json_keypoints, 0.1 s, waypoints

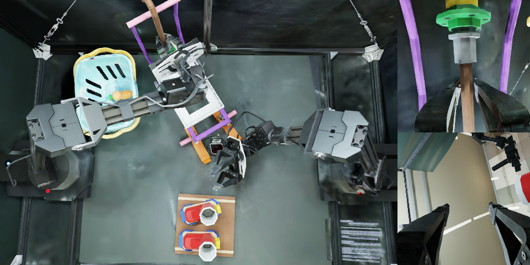R -26 -29 168, -59 68 44, -71 -18 -68, 49. L 367 121 206, 81 51 -31, -54 84 -2, 12. Camera 3 7 866, 15 2 -99, 1 -100 -1
{"right": {"points": [44.8, -110.6, 115.6, -1.6, -23.2, 191.8, -50.6, -35.4, 144.6]}, "left": {"points": [270.1, 60.8, 243.0, 358.3, 134.8, 205.6, 375.4, 108.0, 206.4]}}

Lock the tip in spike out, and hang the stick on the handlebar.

{"right": {"points": [44.6, -110.7, 115.7, -1.0, -23.1, 192.3, -50.9, -35.5, 144.8]}, "left": {"points": [270.3, 59.2, 214.2, 361.6, 127.9, 176.0, 372.2, 110.9, 176.0]}}
